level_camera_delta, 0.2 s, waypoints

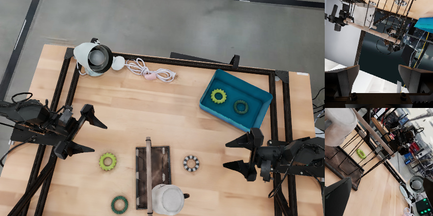R 219 716 90, -99 12 1, -9 -76 65, 80. L -190 698 140, 94 0 -33, 32 28 90, 80. Camera 910, 2 95 33, 100 -2 0

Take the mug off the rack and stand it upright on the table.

R486508476549489498500 L500500500
